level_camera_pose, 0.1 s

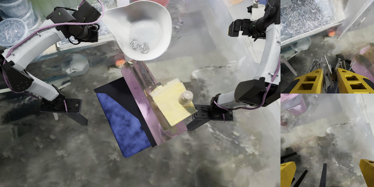R 453 665 520, 3 89 45, 100 0 -6, 94. L -215 722 541, 4 87 50, 100 -1 -6, 20. Camera 969, 1 94 34, 100 -1 0
R613666380503589545600500494094 L446680385504587550600499494020

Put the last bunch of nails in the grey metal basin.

L455667377512581557598500480000
